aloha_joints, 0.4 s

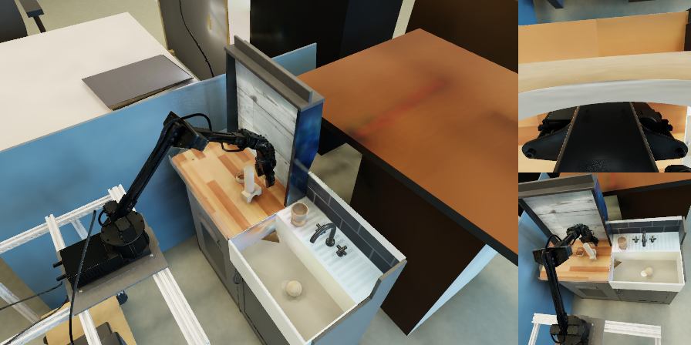R joints 7 47 -13 -1 48 10, 436 49 126, 13 -1 -99, -4 -100 1, 48. Camera 11 -582 963, 37 58 -73, 85 -53 0
[0.123, 0.822, -0.223, -0.024, 0.832, 0.181, 0.86]

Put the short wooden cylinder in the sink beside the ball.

[0.119, 0.869, -0.239, -0.014, 0.790, 0.175, 0.80]
